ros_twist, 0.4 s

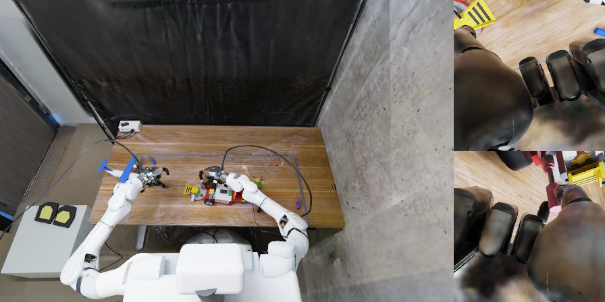R 534 84 75, -11 47 -88, -93 -36 -8, 15, tips -25 -149 236, -24 -172 237, -7 -144 142, 13 -146 138, 32 -150 128. L 491 275 171, -5 -34 -94, 98 14 -10, 74, tips -42 128 234, -43 214 235, -12 152 144, 5 158 133, 24 162 123. Camera -106 -29 1373, 55 -2 -83, -2 -100 2

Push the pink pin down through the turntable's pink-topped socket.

right_twist: {linear: {x: 0.001, y: 0.005, z: 0.007}, angular: {x: 0.02, y: -0.01, z: 0.01}}
right_gripper: {position: 0.035}
right_thumb: {thumb_x: 0.000, thumb_y: 0.000, thumb_z: 0.000}
right_index: {index_x: 0.000, index_y: 0.000, index_z: 0.000}
right_middle: {middle_x: 0.000, middle_y: 0.000, middle_z: 0.000}
right_ring: {ring_x: 0.000, ring_y: 0.000, ring_z: 0.000}
right_little: {little_x: 0.000, little_y: 0.000, little_z: 0.000}
left_twist: {linear: {x: 0.000, y: 0.000, z: 0.000}, angular: {x: 0.00, y: 0.00, z: 0.00}}
left_gripper: {position: 0.076}
left_thumb: {thumb_x: 0.000, thumb_y: 0.000, thumb_z: 0.000}
left_index: {index_x: 0.000, index_y: 0.000, index_z: 0.000}
left_middle: {middle_x: 0.000, middle_y: 0.000, middle_z: 0.000}
left_ring: {ring_x: 0.000, ring_y: 0.000, ring_z: 0.000}
left_little: {little_x: 0.000, little_y: 0.000, little_z: 0.000}
